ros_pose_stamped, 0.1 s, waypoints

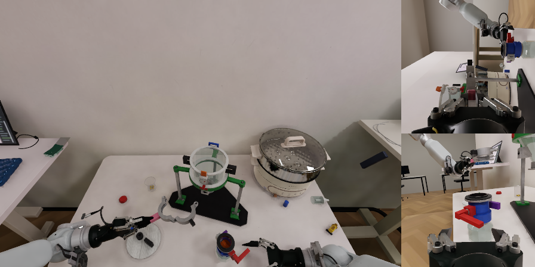R 333 -155 60, 8 98 -18, 99 -10 -10, 77. L 395 169 203, 26 -96 11, 1 -11 -99, 14. Camera 100 -9 833, 76 2 -65, 2 -100 -1
right_pose: {position: {x: 0.3333, y: -0.1552, z: 0.0599}, orientation: {x: -0.593, y: -0.491, z: -0.448, w: 0.455}}
right_gripper: {position: 0.0765}
left_pose: {position: {x: 0.3954, y: 0.1688, z: 0.2033}, orientation: {x: -0.091, y: 0.659, z: -0.741, w: 0.091}}
left_gripper: {position: 0.0139}

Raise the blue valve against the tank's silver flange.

right_pose: {position: {x: 0.3361, y: -0.1501, z: 0.0468}, orientation: {x: -0.593, y: -0.493, z: -0.448, w: 0.453}}
right_gripper: {position: 0.0780}
left_pose: {position: {x: 0.4008, y: 0.1700, z: 0.1952}, orientation: {x: -0.090, y: 0.663, z: -0.738, w: 0.091}}
left_gripper: {position: 0.0000}
